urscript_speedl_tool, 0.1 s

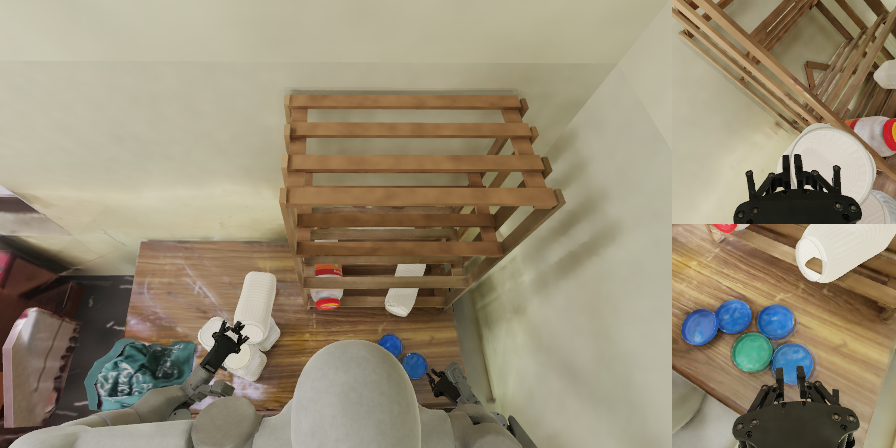R 332 1242 122, -43 67 61, 82 0 58, 15. L -265 1009 227, 55 -8 83, 61 72 -33, 5. Camera 1412, 1 87 49, 100 -1 0

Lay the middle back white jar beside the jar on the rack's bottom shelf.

speedl(in_tool([0.000, 0.000, 0.000, 0.00, 0.00, 0.00]), a=5) # right
rq_move(199) # right
speedl(in_tool([0.104, 0.100, -0.042, -0.28, 0.29, 0.34]), a=5) # left
rq_move(255) # left
